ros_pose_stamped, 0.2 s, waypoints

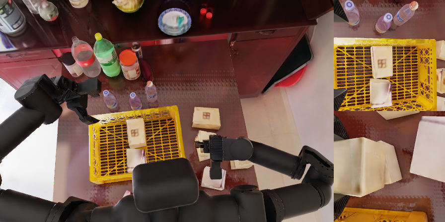R 305 -219 118, 34 -2 -94, 7 100 1, 82. L 433 238 332, 0 -34 -94, -100 0 0, 103. Camera 17 -20 1313, 37 -2 -93, -9 -100 -2
right_pose: {position: {x: 0.3049, y: -0.2192, z: 0.1180}, orientation: {x: 0.034, y: 0.984, z: -0.003, w: 0.173}}
right_gripper: {position: 0.0824}
left_pose: {position: {x: 0.4333, y: 0.2379, z: 0.3316}, orientation: {x: 0.695, y: -0.698, z: 0.121, w: 0.122}}
left_gripper: {position: 0.1030}

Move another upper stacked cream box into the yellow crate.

right_pose: {position: {x: 0.3058, y: -0.2150, z: 0.1633}, orientation: {x: 0.034, y: 0.984, z: -0.001, w: 0.172}}
right_gripper: {position: 0.0760}
left_pose: {position: {x: 0.4335, y: 0.2380, z: 0.3316}, orientation: {x: 0.695, y: -0.698, z: 0.121, w: 0.122}}
left_gripper: {position: 0.1026}
